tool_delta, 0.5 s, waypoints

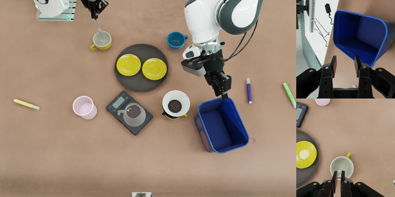R -238 805 661, -13 95 -27, -90 0 44, 11. L 272 774 278, 36 67 -65, -32 75 58, 38. Camera 1038, 0 95 32, 100 0 0

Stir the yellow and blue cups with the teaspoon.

R503505566500500500489 L501500500501500500499
